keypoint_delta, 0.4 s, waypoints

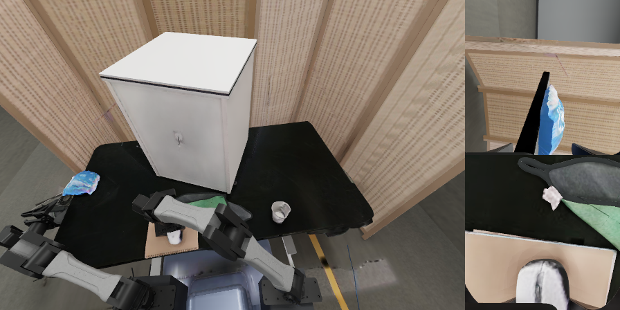R -246 783 268, -6 97 25, 96 -1 28, 59. L -800 804 395, -13 12 98, -6 -99 11, 74. Camera 817, -1 75 66, 100 1 0

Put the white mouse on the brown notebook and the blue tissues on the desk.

R499501500505500501494500499 L497489501505491499500500501
